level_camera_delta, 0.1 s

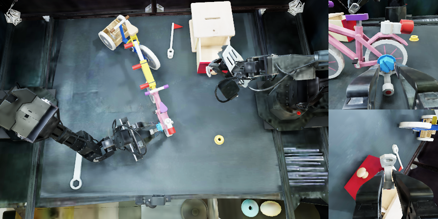R 158 783 401, -61 72 32, -59 -69 42, 12. L -35 870 208, 92 6 39, 39 6 -92, 24. Camera 914, -1 95 30, 100 1 0

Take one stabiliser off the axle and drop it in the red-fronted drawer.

R504485523516496486488 L500500500500500500476
